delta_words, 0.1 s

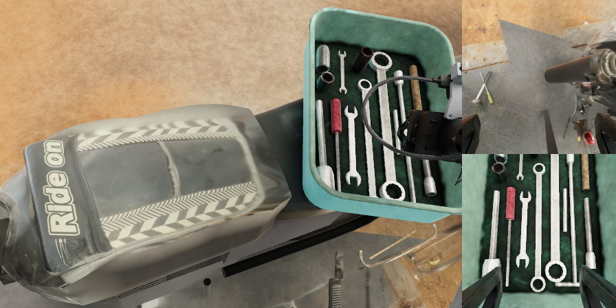R 391 553 351, 3 82 57, 100 1 -6, 69. L -410 583 118, -13 89 44, 97 2 25, 98. Camera 752, 12 88 46, 99 -13 0

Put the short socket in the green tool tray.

R up 3 near 9 cw 1 open 1 L tipaway 0
